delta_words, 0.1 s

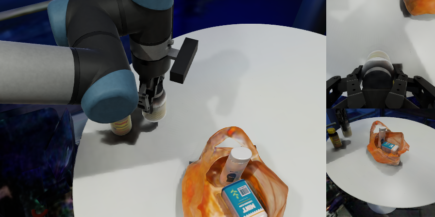R -23 623 457, 0 100 -1, -34 -1 -94, 53. Camera 730, 0 83 56, 100 0 0

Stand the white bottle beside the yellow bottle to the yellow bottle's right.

R left 22 down 1 near 65 tipaway 0 close 40
